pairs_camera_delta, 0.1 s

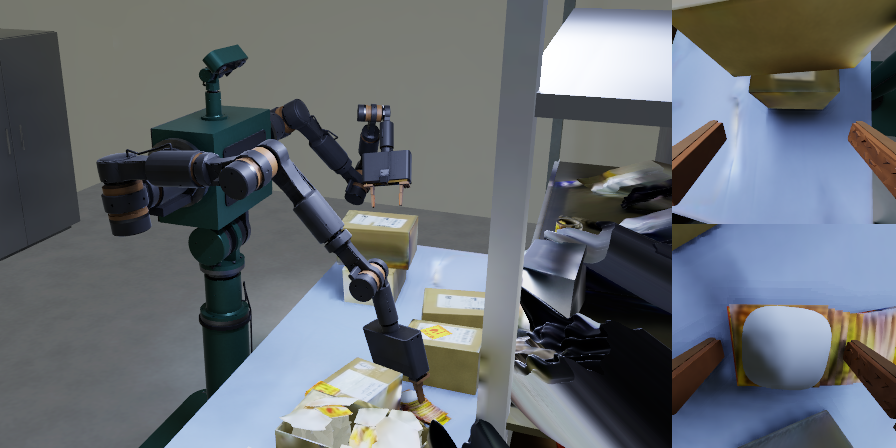R 150 352 1580, 26 93 28, 59 8 -81, 72. L 148 -63 2180, -1 96 -27, -97 6 25, 72. Camera 896, 0 -94 -34

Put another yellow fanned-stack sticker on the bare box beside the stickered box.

R: position x=+2 y=+2 z=-3 rotation rx=+0.1 ry=-0.1 rz=+0.3 grip=-1 | L: position x=-1 y=+1 z=-2 rotation rx=+1.1 ry=-0.7 rz=-0.1
